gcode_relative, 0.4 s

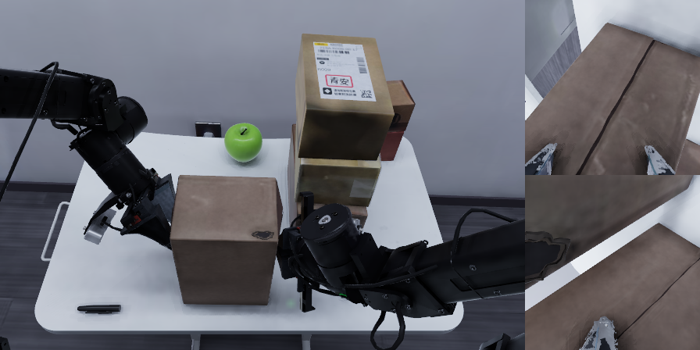R 236 -46 123, 66 46 -59, -66 0 -75, 0. L 248 114 130, -37 -55 -75, 90 1 -44, 55. Camera -120 -4 698, 65 -3 -76, -2 -100 2

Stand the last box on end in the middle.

T1 G91 G1 X-0.3 Y0.0 Z-2.2 A-0.2 B0.1 C-0.2 S0.0
T2 G91 G1 X-0.2 Y0.8 Z-1.7 A-0.1 B0.0 C0.0 S54.7
